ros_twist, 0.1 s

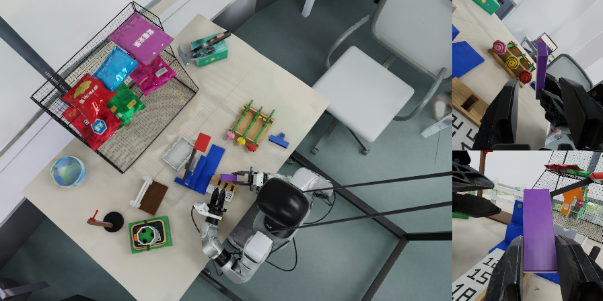R 214 -31 105, 82 56 14, 52 -82 23, 26. L 226 45 125, 37 -93 5, -63 -21 75, 33. Camera 93 189 1331, 17 -23 -96, -80 -60 0

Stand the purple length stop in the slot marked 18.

right_twist: {linear: {x: 0.000, y: 0.000, z: 0.000}, angular: {x: 0.00, y: 0.00, z: 0.00}}
right_gripper: {position: 0.000}
left_twist: {linear: {x: 0.029, y: -0.082, z: 0.012}, angular: {x: -0.04, y: -0.03, z: -0.06}}
left_gripper: {position: 0.032}
